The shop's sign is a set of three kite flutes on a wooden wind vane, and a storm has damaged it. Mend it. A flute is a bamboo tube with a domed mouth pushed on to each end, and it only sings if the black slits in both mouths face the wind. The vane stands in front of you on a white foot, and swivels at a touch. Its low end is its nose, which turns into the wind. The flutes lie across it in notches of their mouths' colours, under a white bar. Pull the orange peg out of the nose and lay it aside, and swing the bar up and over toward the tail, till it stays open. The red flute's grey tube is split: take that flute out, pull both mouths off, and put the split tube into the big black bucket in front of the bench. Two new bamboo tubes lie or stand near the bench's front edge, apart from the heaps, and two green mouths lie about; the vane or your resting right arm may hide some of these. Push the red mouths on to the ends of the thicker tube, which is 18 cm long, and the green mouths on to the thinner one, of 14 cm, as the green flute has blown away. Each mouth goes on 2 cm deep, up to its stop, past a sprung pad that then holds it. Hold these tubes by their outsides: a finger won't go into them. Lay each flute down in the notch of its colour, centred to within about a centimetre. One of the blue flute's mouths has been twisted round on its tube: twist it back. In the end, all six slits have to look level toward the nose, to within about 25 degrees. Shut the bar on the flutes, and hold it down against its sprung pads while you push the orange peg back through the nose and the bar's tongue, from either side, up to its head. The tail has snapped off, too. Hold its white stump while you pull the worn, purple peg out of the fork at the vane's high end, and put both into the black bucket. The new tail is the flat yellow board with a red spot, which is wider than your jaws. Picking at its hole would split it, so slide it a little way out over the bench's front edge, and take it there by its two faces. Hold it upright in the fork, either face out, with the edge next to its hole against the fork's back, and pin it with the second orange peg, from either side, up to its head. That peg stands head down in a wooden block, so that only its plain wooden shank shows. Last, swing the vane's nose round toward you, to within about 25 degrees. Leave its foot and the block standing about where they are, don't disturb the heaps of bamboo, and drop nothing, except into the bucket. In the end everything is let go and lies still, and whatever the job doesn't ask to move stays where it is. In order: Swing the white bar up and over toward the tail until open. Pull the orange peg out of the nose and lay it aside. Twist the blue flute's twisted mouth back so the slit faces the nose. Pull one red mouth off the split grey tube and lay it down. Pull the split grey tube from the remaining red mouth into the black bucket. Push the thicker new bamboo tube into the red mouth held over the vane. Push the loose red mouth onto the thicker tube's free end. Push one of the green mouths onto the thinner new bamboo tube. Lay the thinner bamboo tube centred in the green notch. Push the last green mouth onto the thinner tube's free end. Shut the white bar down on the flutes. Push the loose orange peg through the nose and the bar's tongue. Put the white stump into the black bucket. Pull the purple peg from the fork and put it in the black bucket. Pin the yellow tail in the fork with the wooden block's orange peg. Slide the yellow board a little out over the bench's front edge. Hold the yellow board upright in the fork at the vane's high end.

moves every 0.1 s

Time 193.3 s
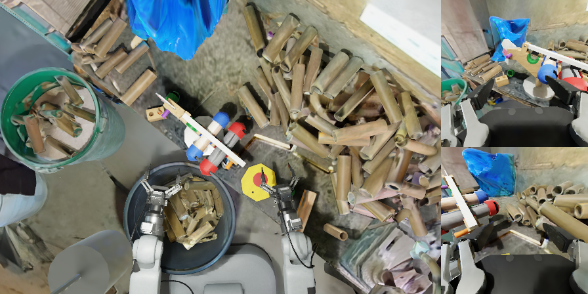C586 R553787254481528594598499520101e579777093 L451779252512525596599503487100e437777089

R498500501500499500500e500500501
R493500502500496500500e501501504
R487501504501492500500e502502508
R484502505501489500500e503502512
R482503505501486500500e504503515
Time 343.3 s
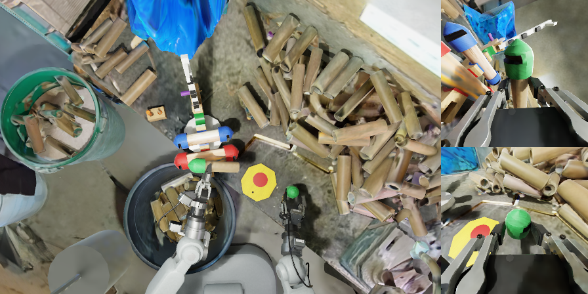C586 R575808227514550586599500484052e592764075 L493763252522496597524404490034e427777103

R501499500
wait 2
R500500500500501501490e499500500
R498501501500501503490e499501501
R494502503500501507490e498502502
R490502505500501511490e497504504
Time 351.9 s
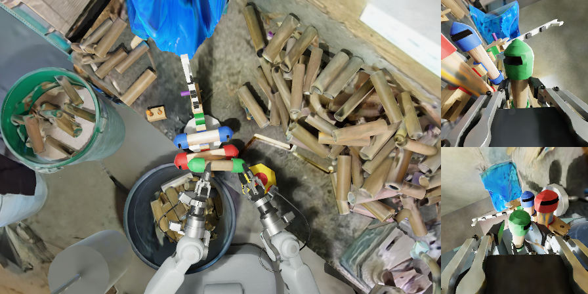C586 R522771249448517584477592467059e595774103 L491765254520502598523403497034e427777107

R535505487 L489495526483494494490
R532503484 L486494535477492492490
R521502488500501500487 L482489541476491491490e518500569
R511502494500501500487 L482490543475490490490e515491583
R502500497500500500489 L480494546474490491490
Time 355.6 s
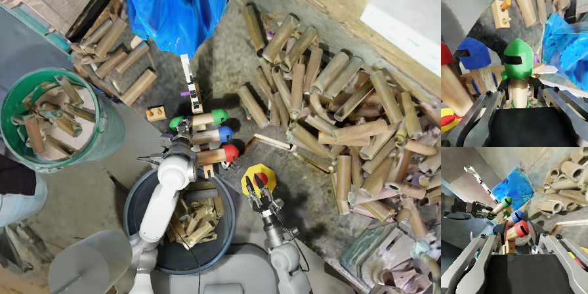C586 R529775241460514591574562524045e588772087 L474771290507579562484440578034e438756173

R488511494506496480500e491501496
R488512494505496481500e491501496
R489513494504496482500e491501496
R491513494504497482500e491501495
R491513494504497483500e491501496
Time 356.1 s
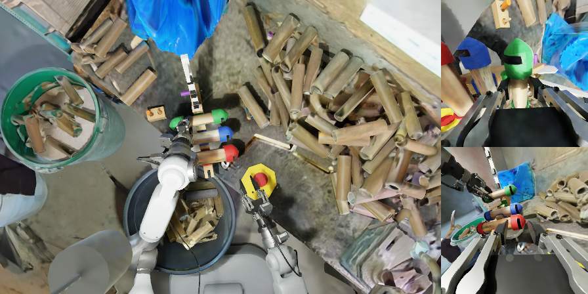C586 R524780239460519590589530534045e584773085 L474771290507579562484440578034e438756173

R491513494503497485500e492501496
R493513495502497486500e493500497
R494512496502497487500e494500497
R496510496502498489500e494500497
R496509496501498491500e495500497
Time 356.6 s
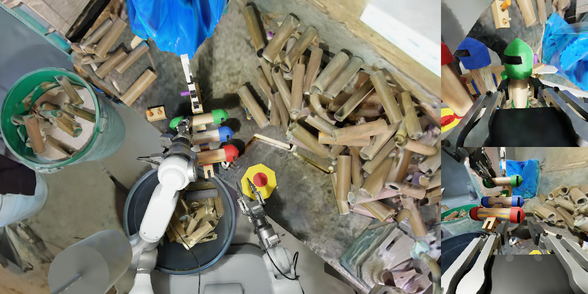C586 R522786237461524589592506539045e581773083 L474771290507579562484440578034e438756173

R496508497500498493500e496500498
R498505498500499495500e497500499
R498503499e498500499
R498501499e499500500
R498500500
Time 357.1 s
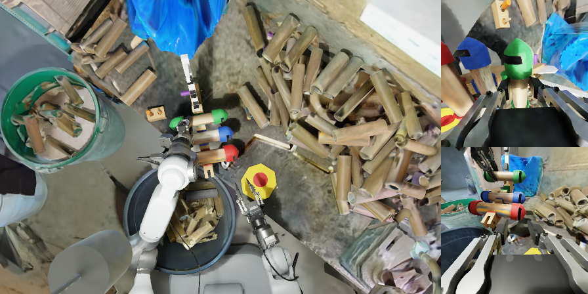C586 R522788236461526588592501540045e580773083 L474771290507579562484440578034e438756173

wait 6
L499503502
L499507505
L499515507
L499520507e489498499
L500524504e486499497
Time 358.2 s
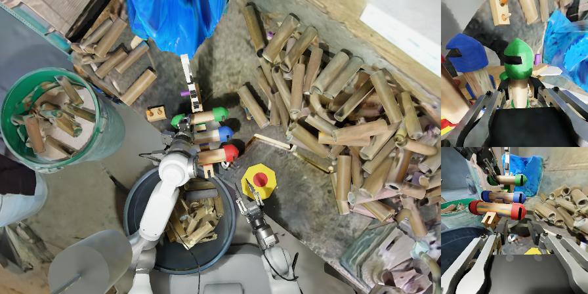C586 R521788236461526588592501540045e580773083 L474776293507578562484440578034e437756173

L496523502
L499521500
L500522498
L501517498
L500512499e492500498
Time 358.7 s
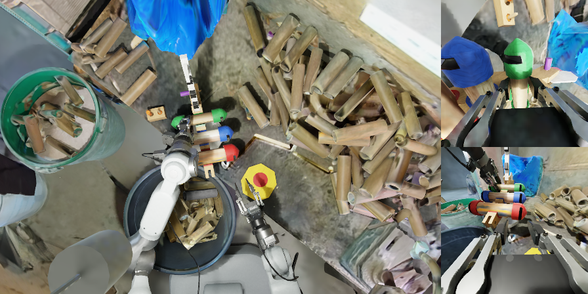C586 R521788236461526588592501540045e580773083 L474785293507578562484440578034e436758170

L500506499500500500519e492498499
L497502499500500501519
L498502500500500500517
L499502499500500500506
L499503498
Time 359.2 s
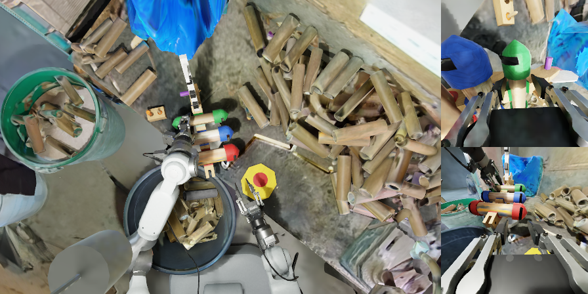C586 R521788236461526588592501540045e580773083 L473785294507578562484439578051e434757171

L499503498
L499503499
L499498496
L499493493
L498483488
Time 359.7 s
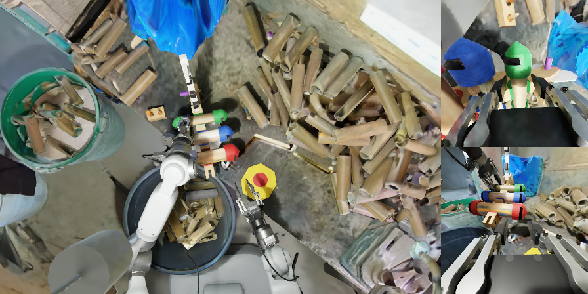C586 R521788236461526588592501540045e580773083 L473785292507578562484440578052e433757170

L498477485501501500500
L499471490507506501500
L499470494512509502500
L498471501518514502500
L499471507523518503500
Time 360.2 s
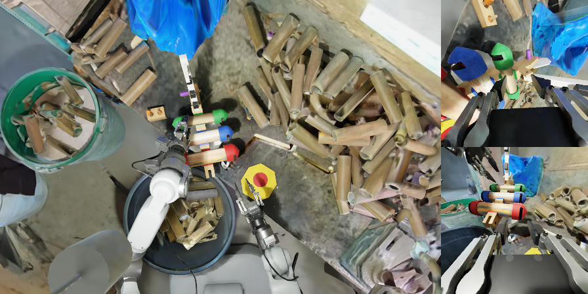C586 R521788236461526588592501540045e580773083 L473769290516564575499424565052e424759162

L496473509524518503500
L497474509524518503500
L495472510525518505500
L494471511525517506500
L493469514525516507500
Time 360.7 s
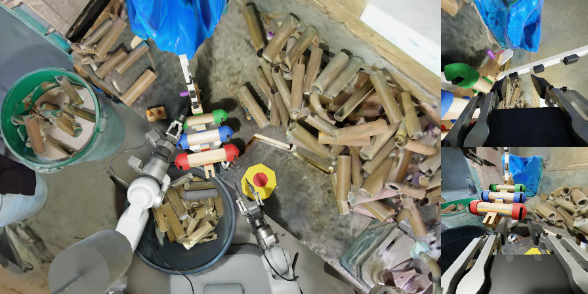C586 R521788236461526588592501540045e580773083 L472751296541527587523404519052e411760150

L492468516526516508500
L492465518526515511500
L492462520526515513500
L493455522526515517500
L490452525526514521500
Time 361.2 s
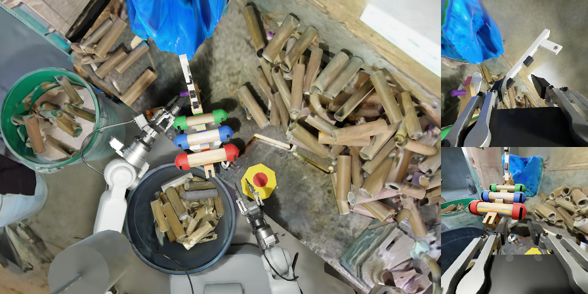C586 R521788236461526588592501540045e580773083 L471730304564499577544418463052e404748158

L490448526524514525500
L490447527523513528500
L490448526521511528494
L491452524517510527494
L494464518512507520495
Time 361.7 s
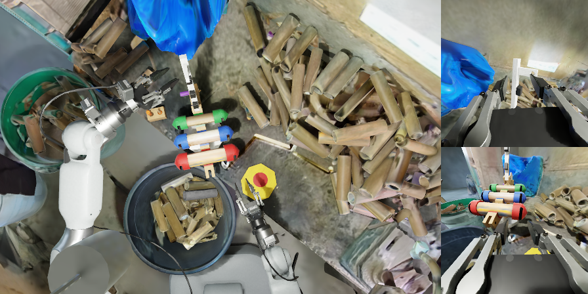C586 R521788236461526588592501540045e580773083 L468705315579510561560465428047e403720178

L495473514508505513500
L497491508503502507500
L498497504
hold
hold
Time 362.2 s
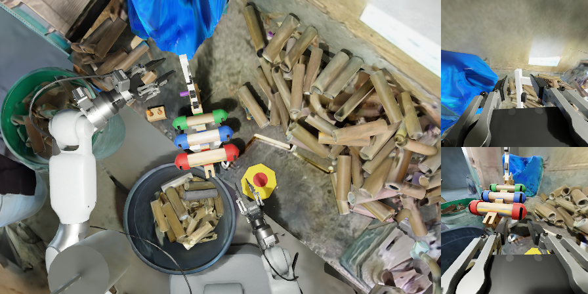C586 R521788236461526588592501540045e580773083 L467701317579514559561474425046e406711183

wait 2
L503502502
L506502504
L512502508500499500495
L516501511501499500495
L518499510502499500492
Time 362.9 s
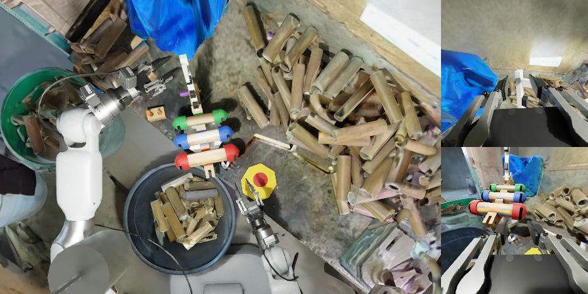C586 R521788236461526588592501540045e580773083 L471702321579514560562474426042e408711184

L517500509502499500494
L515497494506502500488
L514495481510505501491
L512495460516511502490
L513495444522516503494
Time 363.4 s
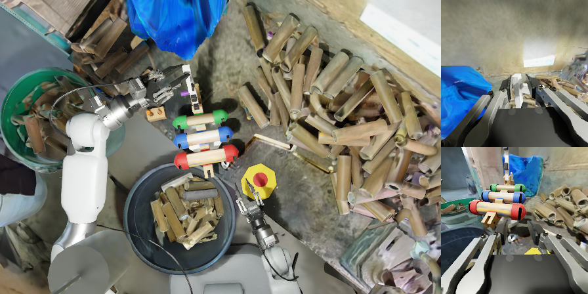C586 R521788236461526588592501540045e580773083 L478699311585504553553492416027e406715181

L514502436524519505492
L515507433524520507495
L516514434525517508492
L515518435525513509494
L518527436524505510490
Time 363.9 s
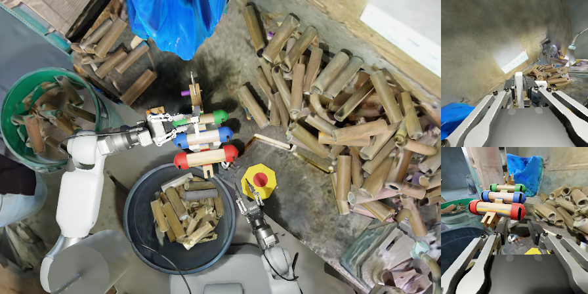C586 R521788236461526588592501540045e580773083 L485703281596499529528534410018e397721172

L521531438525500509493e470525453
L526539437524497510494e473524449
L526543442523494510495
L525549447523492513500
L525554452522491514506
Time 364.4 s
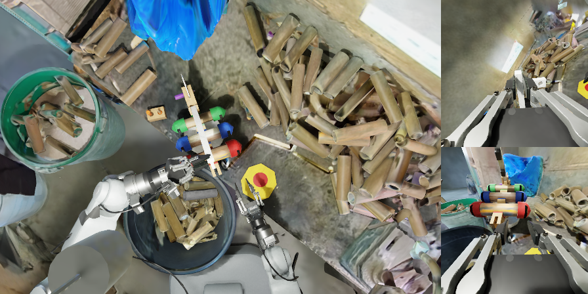C586 R521788236461526588592501540045e580773083 L497724253590504543523579443015e383730145

L523559458521491513514
L520563462521491513500
L517565468521492512496
L513566474521492511491e508529474
L509567482520493510492e514533478
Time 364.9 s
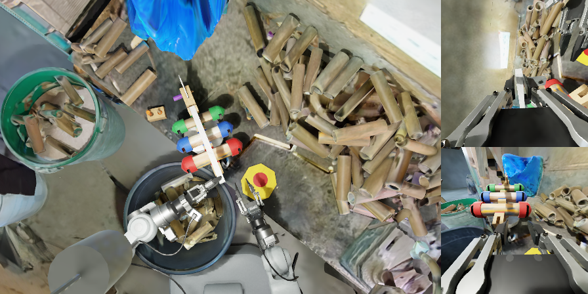C586 R521788236461526588592501540045e580773083 L505755239580503559507599485017e382738130

L507567487520493509500
L502563495518492509500
L501559498515493507500
L499547502513495505500
L497542505511496505500
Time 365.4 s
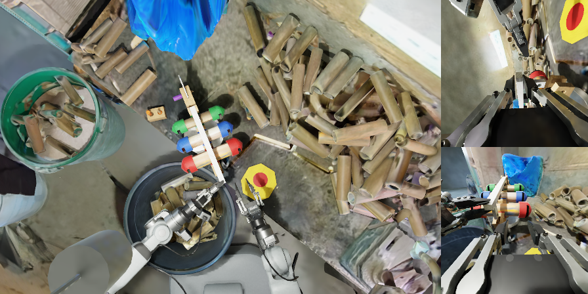C586 R521788236461526588592501540045e580773083 L506782237573493568493598517016e391752126

L497532506509496504500
L497526506507497503500
L499517503504498502500
L498513503502498502500
L500505501501499501517
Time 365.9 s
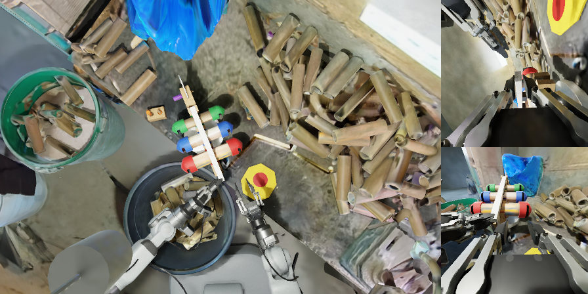C586 R521788236461526588592501540044e580773083 L505791239571490570488596526018e396757127

L501503501500500500517
L501501500500500500513
hold
hold
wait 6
L496501497
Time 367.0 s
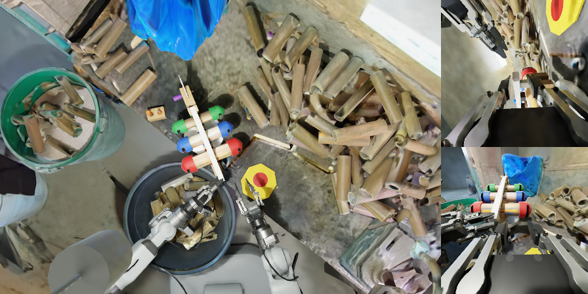C586 R521788236461526588592501540044e580773083 L505791239571490570488596526033e395757126

L492501493
Re518497505 L481501487498500499500
Re523497507 L473501483496499498500
L460499485488497494500
L452495486482495490500
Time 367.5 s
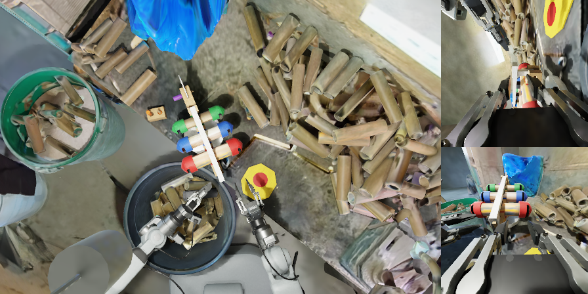C586 R521788236461526588591501540044e584772084 L491792233568494573495599513033e388749120

L444491490478493488500
Re519496506 L442489491475492485500
Re520496507 L442488498474491484500
L444491504474490483500
R497501498 L449494519475487481500
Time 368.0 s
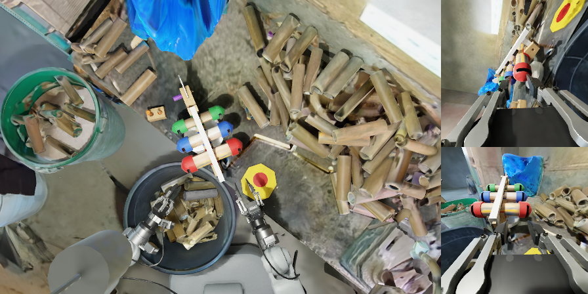C586 R521788236461526588591500540044e588772086 L461789232554513583528591469033e376730110

R496501498 L454498531475486481500
R490501495 L461499542478485481500
R486502493e507498502 L462498550481484482500e505512506
R480503490e507498502 L464501554482483481500e510523509
R478502489 L464501557483481481500
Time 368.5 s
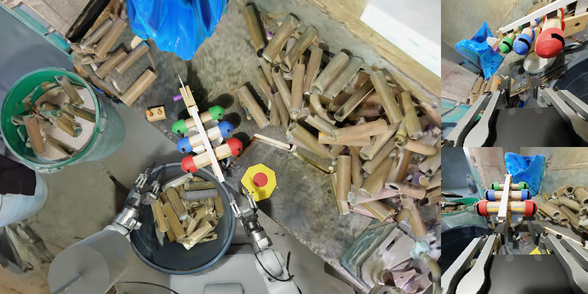C586 R515789233461526588592500540044e588772085 L441792254536532588568555452033e377732113

R479501490 L464501557484480481500
R480501490 L465501557486480481500
R486501492 L469502555488480482500
R490502494e511499506 L474504552489480483500
R496501497e516498509 L484506545491482485500
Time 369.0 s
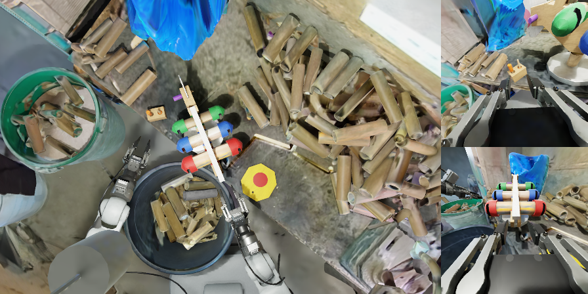C586 R507790229461526588592501540044e586772085 L426797279518545587594517472033e387746126

R498500498 L491507540493484487500
L498509534495486489500
L500510531496487490500e531522526
L500508522496491493500
Re510499506 L499504516497494495500
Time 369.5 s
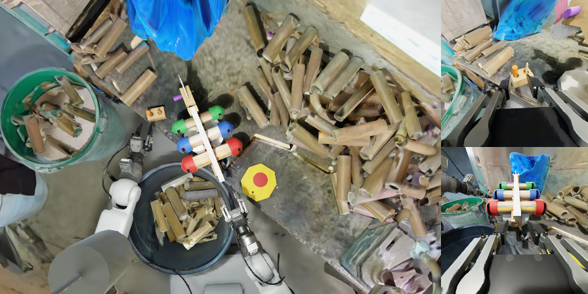C586 R507790229461526588592501540044e588772086 L427803292509551586600499490033e399756138

Re509499506 L495499509499496498500
L497498504
L498499502
L498499501
L498498501
L498498501
